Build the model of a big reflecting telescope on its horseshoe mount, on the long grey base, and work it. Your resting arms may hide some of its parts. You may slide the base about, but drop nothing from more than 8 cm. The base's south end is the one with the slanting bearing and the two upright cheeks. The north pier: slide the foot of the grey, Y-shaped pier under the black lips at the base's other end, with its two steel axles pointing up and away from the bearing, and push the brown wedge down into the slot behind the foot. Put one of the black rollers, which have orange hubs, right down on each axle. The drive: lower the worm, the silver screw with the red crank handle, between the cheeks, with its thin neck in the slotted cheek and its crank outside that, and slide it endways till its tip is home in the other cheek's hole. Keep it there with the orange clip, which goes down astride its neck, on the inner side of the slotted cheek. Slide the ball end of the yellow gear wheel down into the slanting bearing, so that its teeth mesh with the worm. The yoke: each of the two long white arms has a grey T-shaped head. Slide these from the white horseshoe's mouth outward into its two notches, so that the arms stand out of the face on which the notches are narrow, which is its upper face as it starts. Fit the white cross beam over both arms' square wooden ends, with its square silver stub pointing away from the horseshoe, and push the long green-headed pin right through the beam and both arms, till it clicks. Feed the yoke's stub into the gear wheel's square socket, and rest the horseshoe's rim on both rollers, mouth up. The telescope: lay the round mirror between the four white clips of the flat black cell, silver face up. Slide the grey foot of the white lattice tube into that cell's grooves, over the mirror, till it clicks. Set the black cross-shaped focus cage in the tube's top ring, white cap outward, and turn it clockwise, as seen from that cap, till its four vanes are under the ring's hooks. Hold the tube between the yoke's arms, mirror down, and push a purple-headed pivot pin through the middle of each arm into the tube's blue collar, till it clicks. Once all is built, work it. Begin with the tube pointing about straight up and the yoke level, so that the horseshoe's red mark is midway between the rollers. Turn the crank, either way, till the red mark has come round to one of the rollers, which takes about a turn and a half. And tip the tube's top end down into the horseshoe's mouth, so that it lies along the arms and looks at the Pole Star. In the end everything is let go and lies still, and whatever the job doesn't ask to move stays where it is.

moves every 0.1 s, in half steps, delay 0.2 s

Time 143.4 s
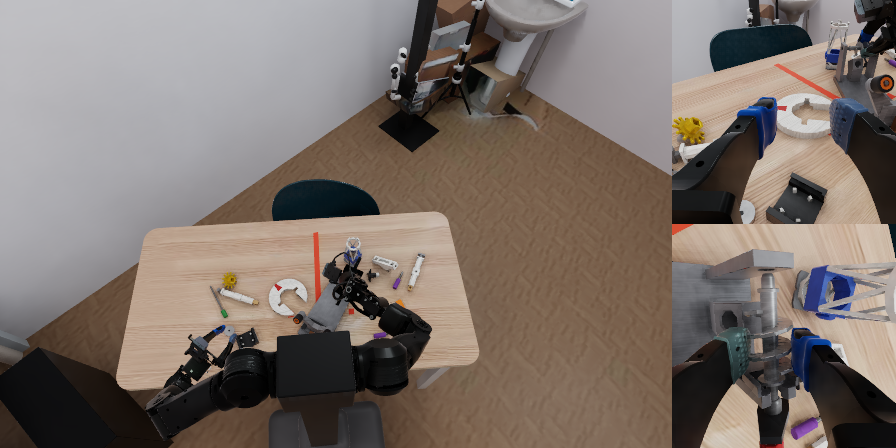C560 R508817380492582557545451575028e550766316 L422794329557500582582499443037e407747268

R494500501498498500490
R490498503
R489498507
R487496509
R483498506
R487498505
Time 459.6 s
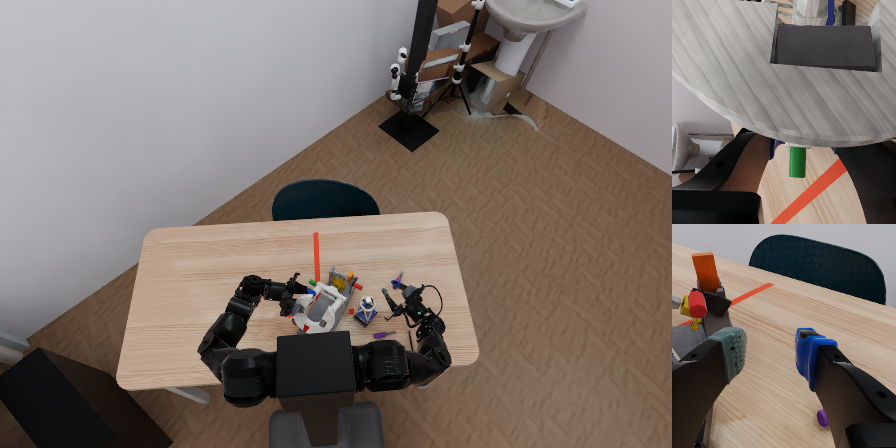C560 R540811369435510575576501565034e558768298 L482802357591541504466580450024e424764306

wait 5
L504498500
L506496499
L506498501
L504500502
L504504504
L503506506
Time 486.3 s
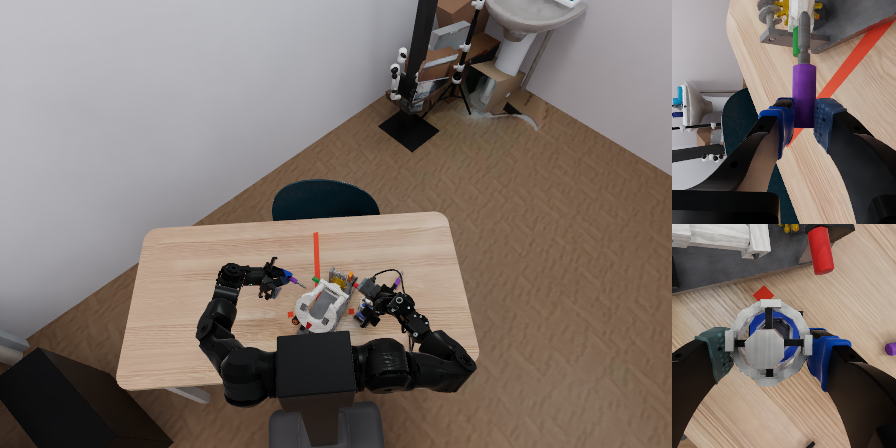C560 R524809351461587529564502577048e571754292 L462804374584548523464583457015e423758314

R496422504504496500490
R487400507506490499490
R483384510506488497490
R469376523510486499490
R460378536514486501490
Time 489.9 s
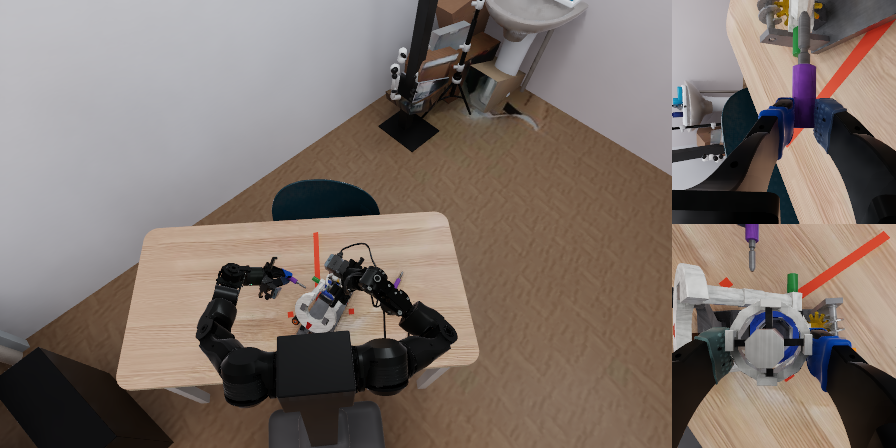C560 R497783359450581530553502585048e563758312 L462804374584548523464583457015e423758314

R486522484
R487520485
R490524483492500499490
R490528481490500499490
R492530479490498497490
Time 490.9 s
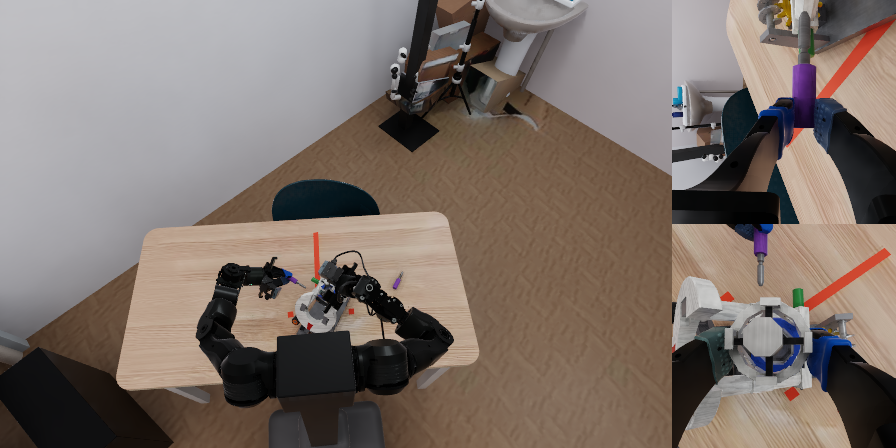C560 R492785358446576536553497584048e561761310 L462804374584548523464583457015e423758314

R505540472483498492490
R507540475481498492490
R507538475481498492490
R507538475483498492490
R509538475483498492490
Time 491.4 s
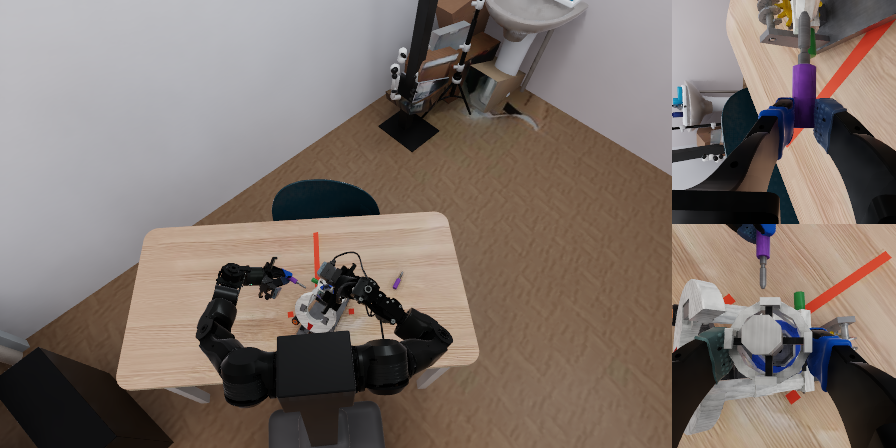C560 R491785358446576536553498585048e561761310 L462804374584548523464583457015e423758314

R509538475483498492490
R507538475483498492490
R507538475483498492490
R507538475483498492490
R507538475483498492490
R507538475483498492490
R507538475483498492490
R500500500500500500490
hold
R500504498
R500506496
R504502498494496501490
R508498501489494505490
R512494503487494507490
R513488511489494507490
R511492511489496507490
R509498511491500505490
R505500509489500505490
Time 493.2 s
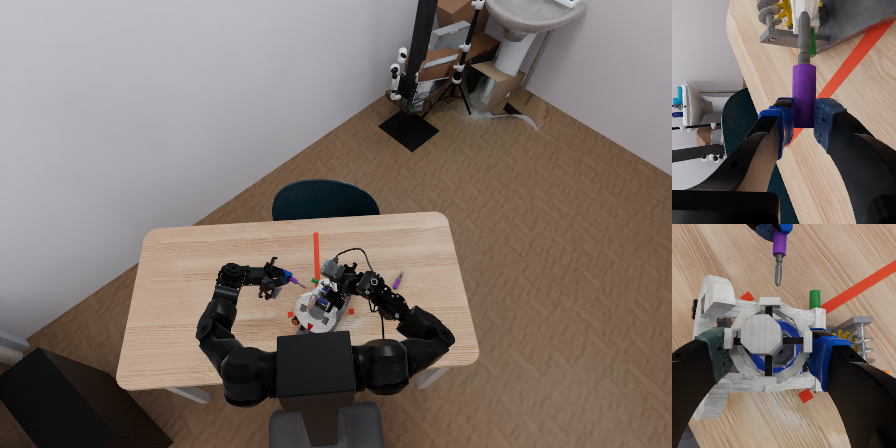C560 R492784357439575524547510587048e562760310 L462804374584548523464583457015e423758314

R503500506489500507490
R502504504494500503490
R500510500
R496512496
R495514493
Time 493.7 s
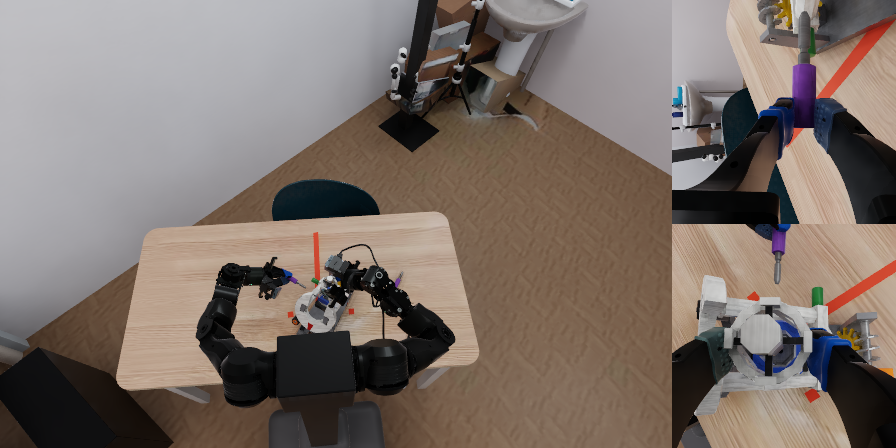C560 R494785358437575520547517586048e562760311 L462804374584548523464583457015e423758314

R495510493
R496506496
R498504496
R498502496
R498504498
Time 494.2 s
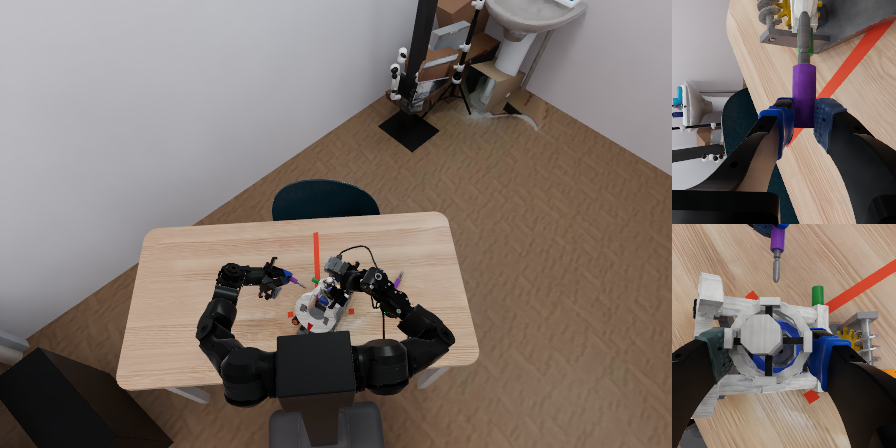C560 R493787358437575521547517586048e562760310 L462804374584548523464583457015e423758314

R498504498
R498502498
R498502498
R498502498
R498502498
R498502496
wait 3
R496504498502502502490
R494508495504502504490
R495512493
R495512491
R495512493
R495512493
R496510496
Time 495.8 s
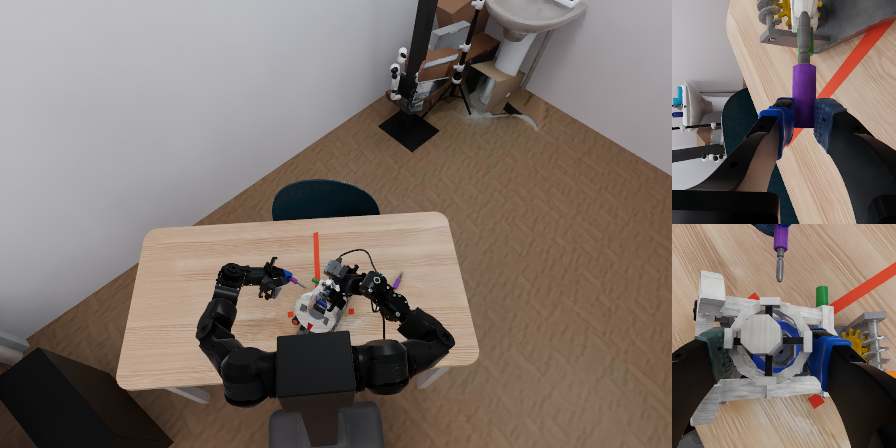C560 R492789357436573522548516586048e562761309 L462804374584548523464583457015e423758314

R496508496
R496508496
R498506498
hold
hold
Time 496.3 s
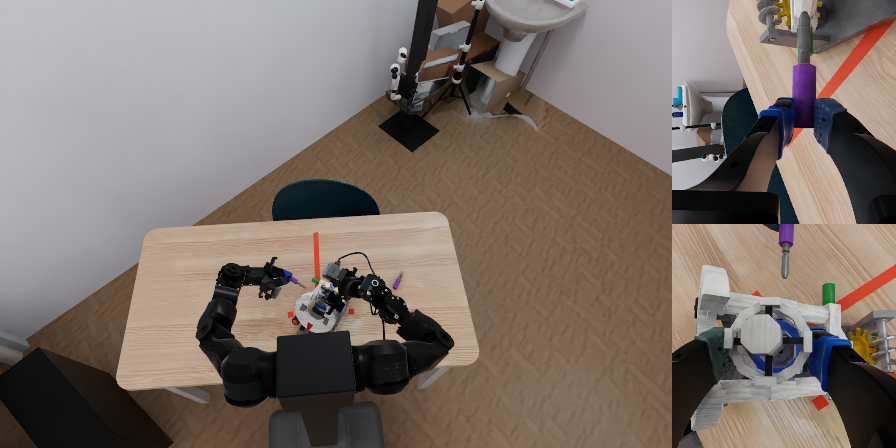C560 R491791356435573522547517586048e561762308 L462804374584548523464583457015e423758314

hold
L502504496498498498490
L503506494496496496490
L503510488494496495490
L503510490494496495490
L507506491496496498490
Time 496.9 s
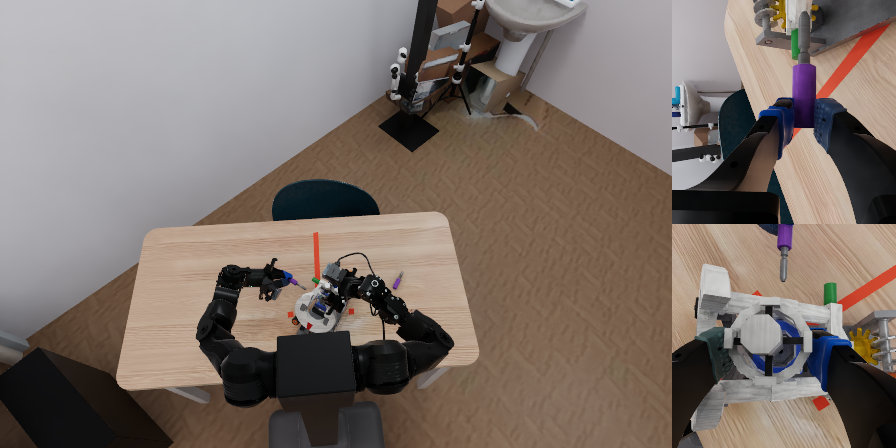C560 R491791356435573522547516586048e561762308 L462805373585548523466582455015e423759313

L509502493
L513500493
L511502493
L507500495
hold
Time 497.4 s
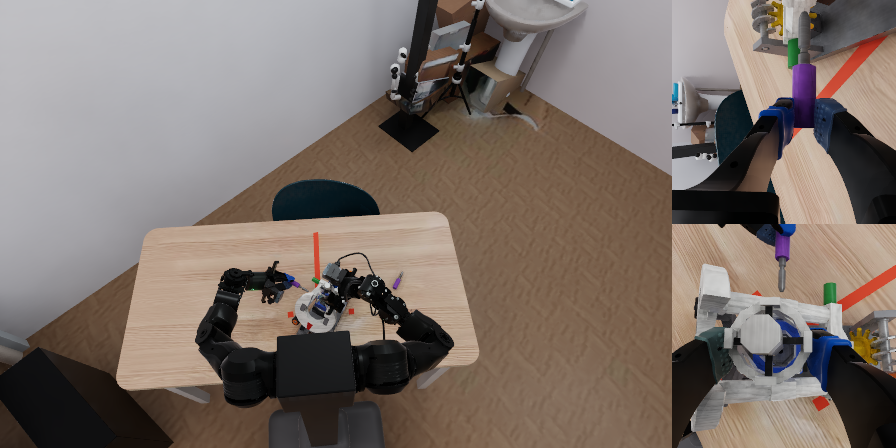C560 R491791356435573522548516586048e561762308 L465806371585548523467582453015e423760312

hold
hold
hold
hold
hold
R500498502 L502498500
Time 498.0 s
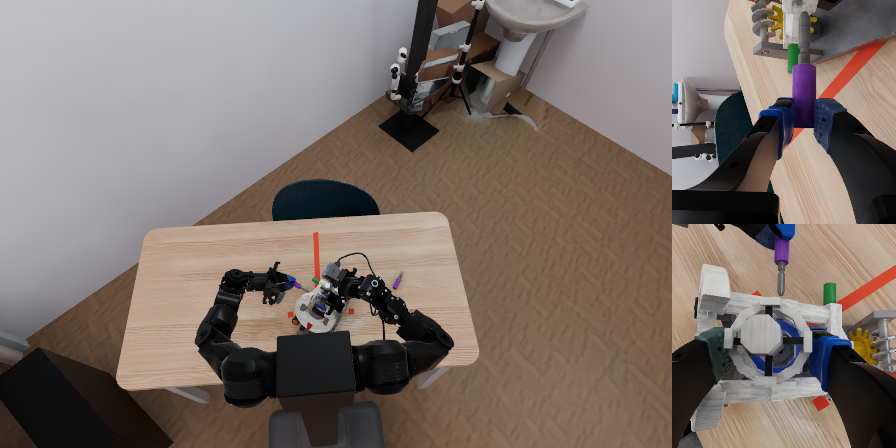C560 R491791356435573522548516586048e561762308 L465806371585547523467582453015e423760311

L504494502
R502498502 L504494500
R502498502 L504498500
L502500498
hold
hold
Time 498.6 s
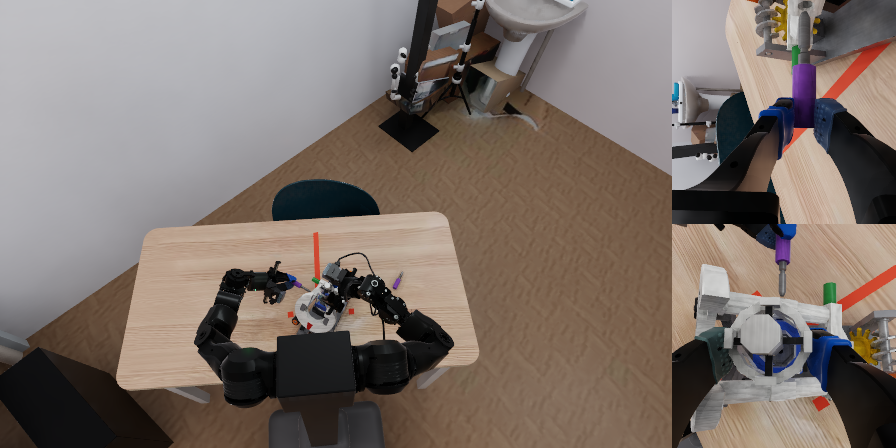C560 R491791356435573522548516586048e561762308 L466805371585547524467582453015e422760311

hold
hold
L504500498
L506500497
L509500495
L509502495
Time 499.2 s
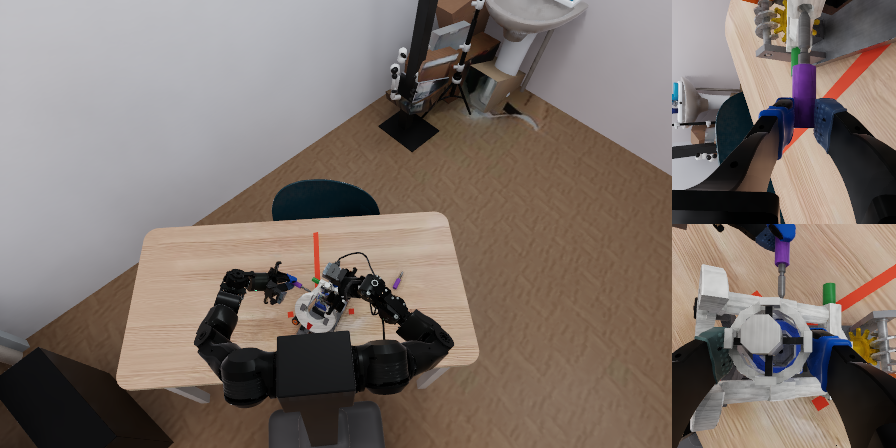C560 R491791356435573522548516586048e561762308 L466805371585547523467582453015e422760310

L511502493
L511502491
L513502491
L515502491
L511502495
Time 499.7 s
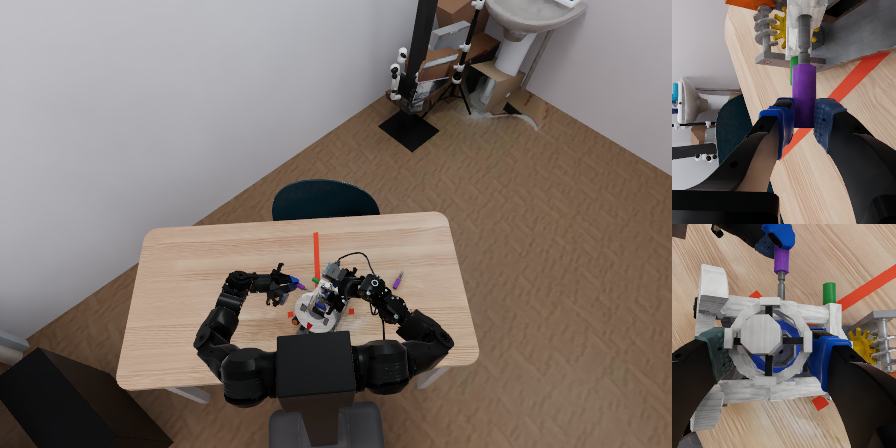C560 R491791356436573522548516586048e561762308 L468805369585548524467582453015e422761309

L504500496
hold
hold
hold
hold
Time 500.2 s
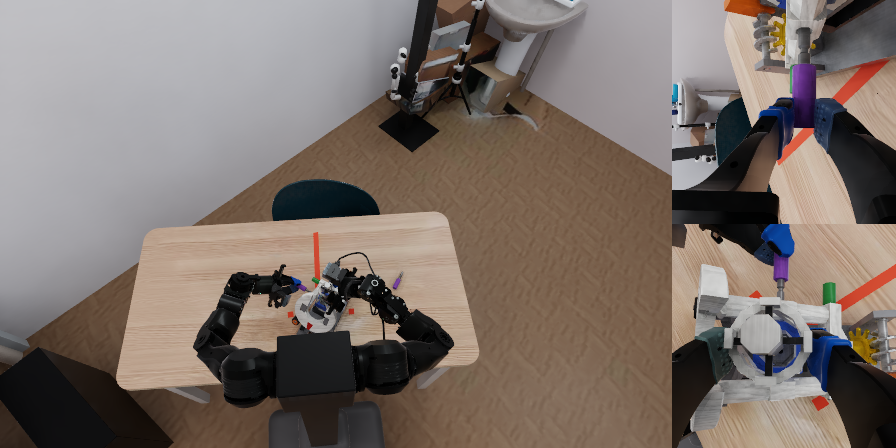C560 R491791356436573522548516586048e561762308 L470806368585548524467582453015e422761308

R500498502 L504500500
L506500499
R502498504 L506500497
R502496504 L508502497
R502498502 L508502497
L508502497
L504502496
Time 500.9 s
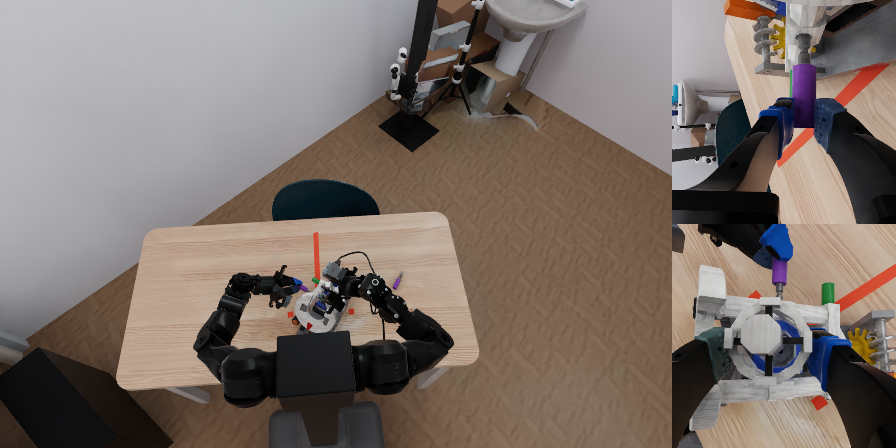C560 R491791356436573521548517586048e561762308 L471806368585548524467582453015e422761308

hold
hold
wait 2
L504500498
L506500497
L509500495
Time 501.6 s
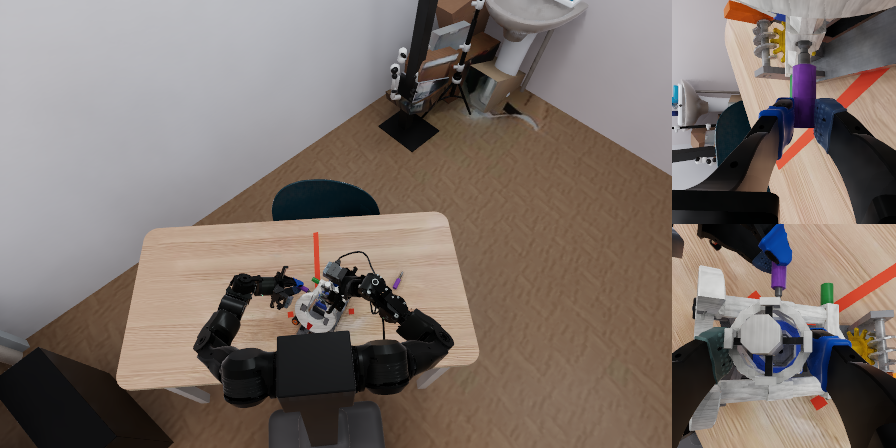C560 R492791356436573522548517586048e561762308 L472806367585547523467582453015e422762307

L509502495
L506500497
hold
hold
hold
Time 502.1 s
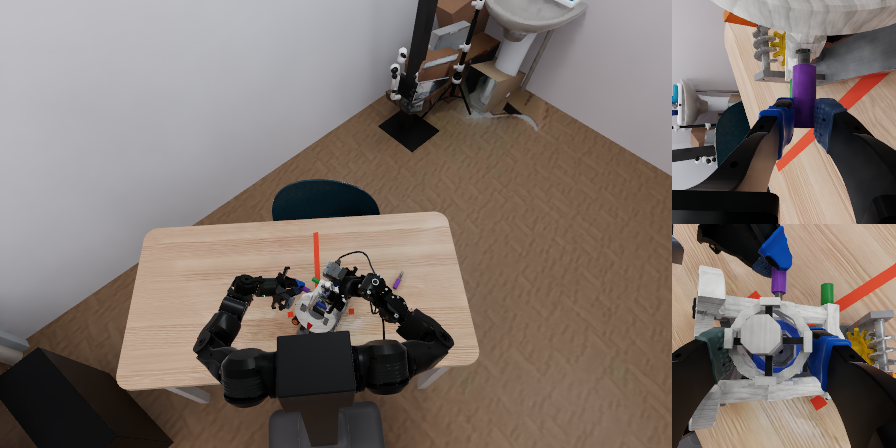C560 R491791356436573521547516586048e561762308 L473806367585548524467582453015e422762306

hold
L504502498
L506502497
L509500495
L509500495
L509500495
L511500493
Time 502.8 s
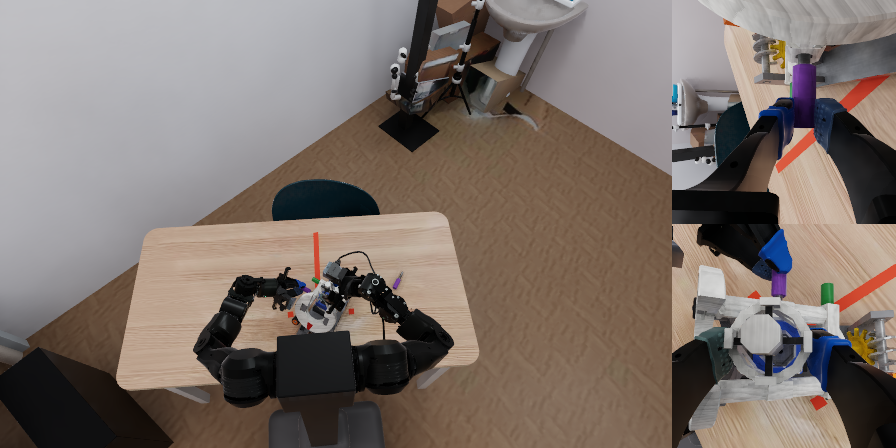C560 R492791356436573521547516586048e561762308 L473806366584548524467582453015e422762306

L511500493
L511502495
L511502495
L511500495
L511502495
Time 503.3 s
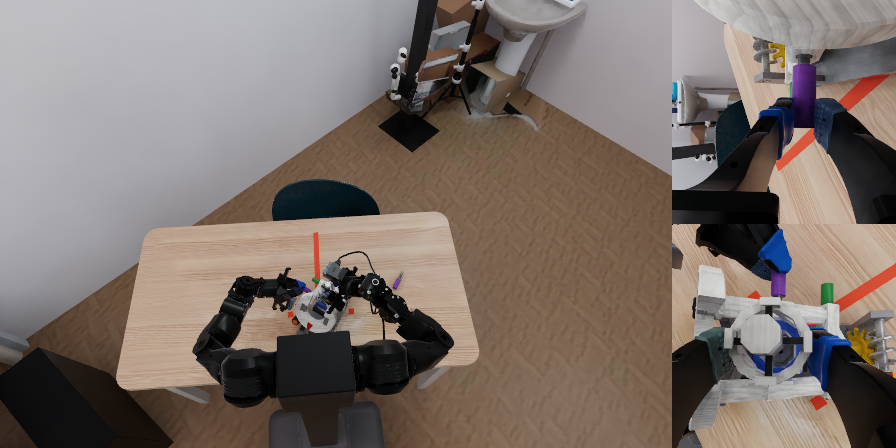C560 R492791356436573521547516586048e561762308 L473806366584548525467582453015e421762305

L511502495
L511500495
L511500495
L511502495
L511502495
L511500495
L511502495
L511502495
L513502493
L515502493
L517502492
L519502490
L519502490
L519502490
L517502490
L517502490498504496490
L517502490498506496490
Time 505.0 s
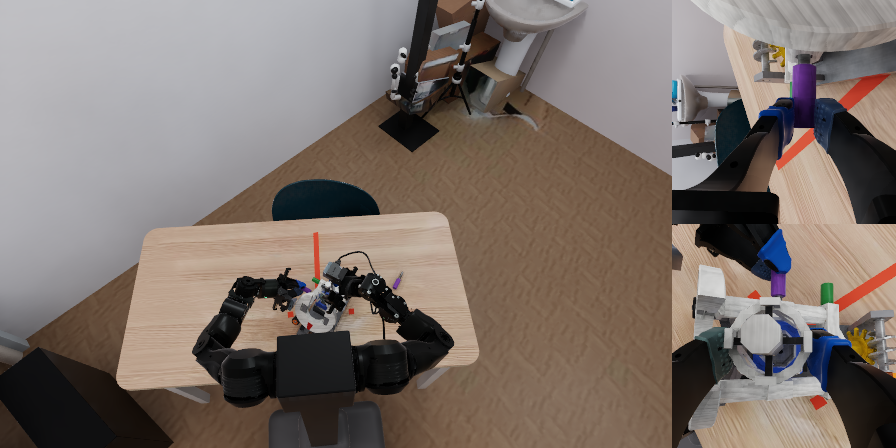C560 R492791356436573521548516586048e561762308 L473806366584548526467582453015e421763305

L508500497
L508500497
L508500497
L508500497
L509500495
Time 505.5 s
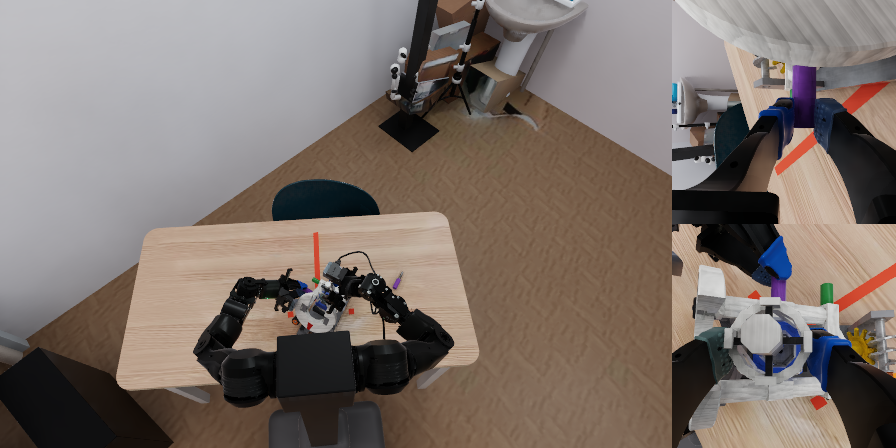C560 R492791356436573521548517586048e561762308 L475806366584548525468582452015e422763305

L509500495
L506500497
L506500497
L506500497
L506500497
L506500497498500498490
L506502497498498496490
R500500500500500500524 L507502495497498494490
R500498500500500500524 L507502495495498491490
R500500500500500500521 L506502497497498492490
L506502497499498494490
L506502497
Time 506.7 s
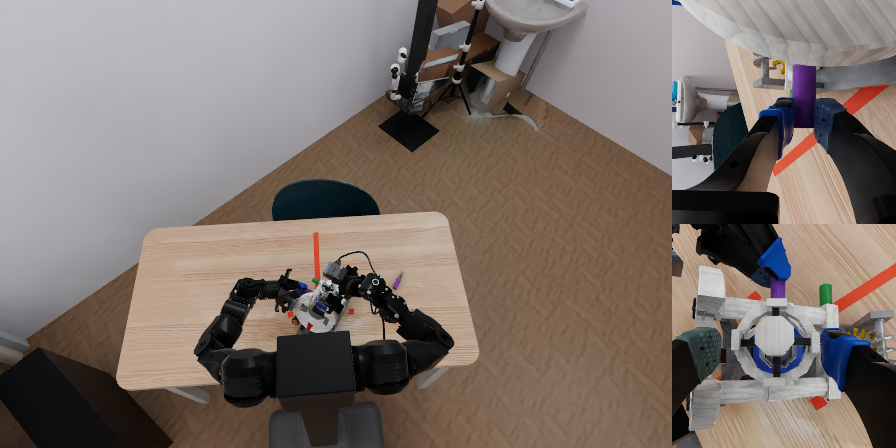C560 R492791356435573522548517586071e561762308 L475807365586545525471582450015e422763305

L506500497
R508480499 L506500497
R517462496 L506500497
R539452496 L506500497
R561458494 L506500497
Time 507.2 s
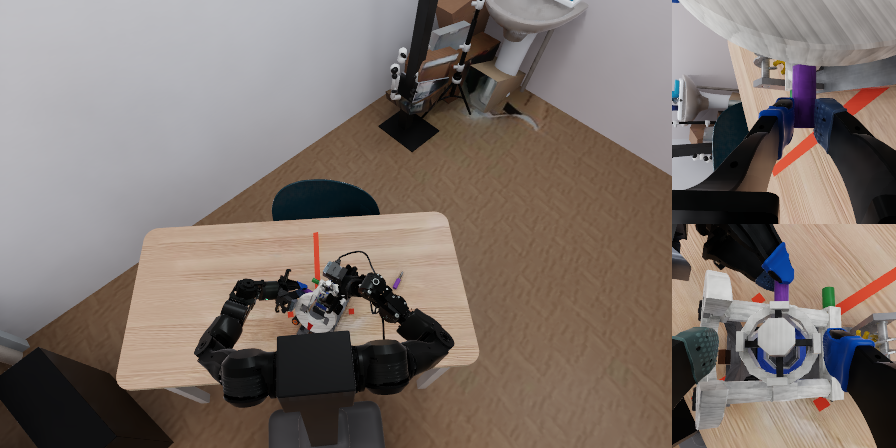C560 R492787356434572521547518587071e563760307 L475807365586545525472582450015e422763305

R574494502502510496500 L506500497
R578528506502520498500 L506500497
R576548504498522498500 L506500499
R576554506498526496500 L506500497
R571556509500530498500 L506500497
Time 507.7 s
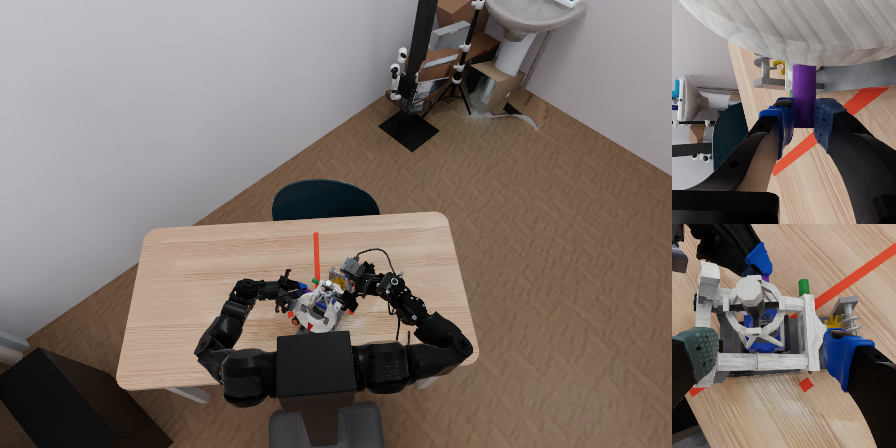C560 R505784357434569530554516582071e571753301 L475807365586545525472582450015e422763305

R558552504500526498500 L506500497
R556554506500528498470 L506500497
R557554512502534500470 L506500497
R542542504500524500482 L506500499
R540544504500524498500 L506500497
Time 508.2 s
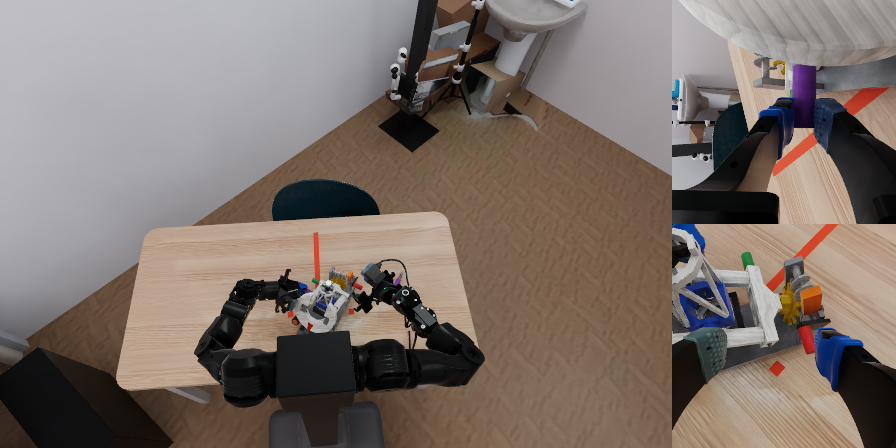C560 R519794362443565550573514566044e574749294 L475807365586545525472582450015e422763305

R547546513504532498500 L506500497
R557556516504540498500 L506500497
R551558511502540498500 L506500497
R551558509500540498500 L506500497
R549556509500540498500 L506500497
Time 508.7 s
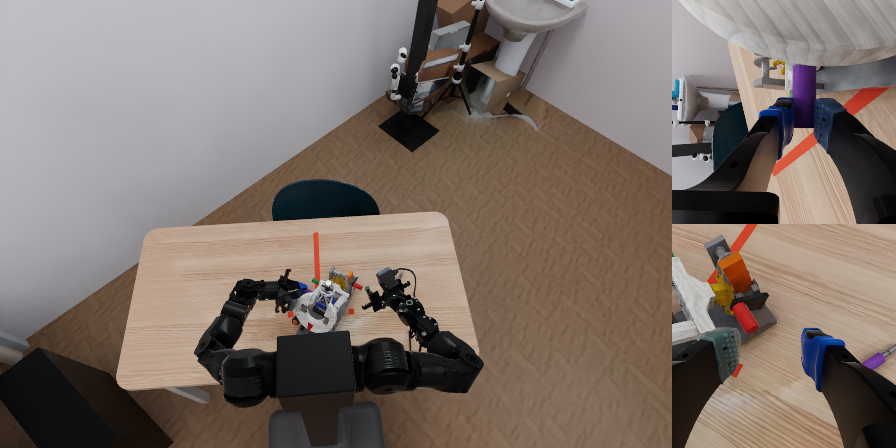C560 R531804365460563567589510544042e573752291 L475807365586545525472582450015e422763305

R547556509498542496500 L506500497
R546556507498542498500 L506500499
R539554508498540500500 L506500499
R537552508498540498500 L506500499
R517530508500524500500 L506500497
